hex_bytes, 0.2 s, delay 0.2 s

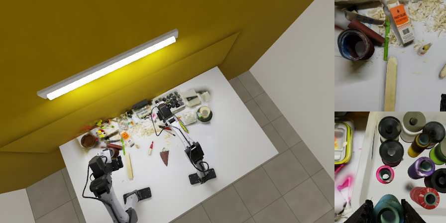R -41 1205 341, -24 83 50, 89 -2 46, 26. L -330 1017 -16, -8 90 43, 96 -4 26, 94. Camera 1314, 0 96 27, 100 0 0

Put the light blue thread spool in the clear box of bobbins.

7B080587D800800800D63800800800800800800000
